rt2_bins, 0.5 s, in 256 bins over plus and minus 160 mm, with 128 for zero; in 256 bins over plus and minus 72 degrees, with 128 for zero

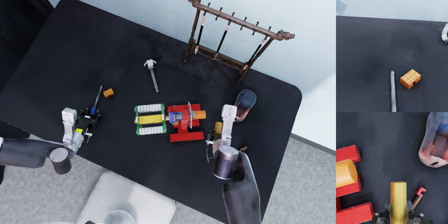R 546 -194 68, 48 13 -87, 30 -95 2, 24. L 387 302 17, 83 21 -52, 25 -97 1, 37. Camera 321 -96 1029, 21 11 -97, 48 -88 0

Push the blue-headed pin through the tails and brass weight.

0 128 128 128 128 128 128 255 129 128 128 127 128 128 255
